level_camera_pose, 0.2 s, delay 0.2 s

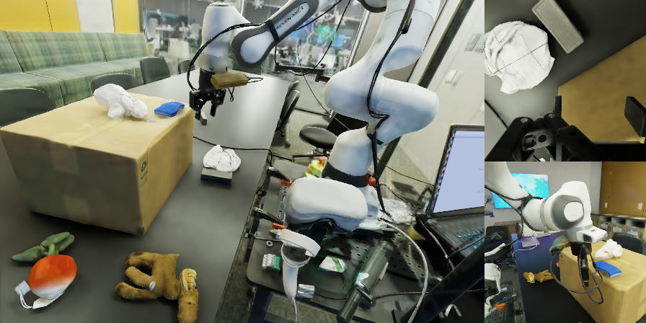R -90 293 817, -7 99 12, -68 4 -73, 66. Camera 566, 8 49 87, 99 -15 0
R478573454493599512432504427066

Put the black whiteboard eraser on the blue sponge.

R484591454487599505466500406066
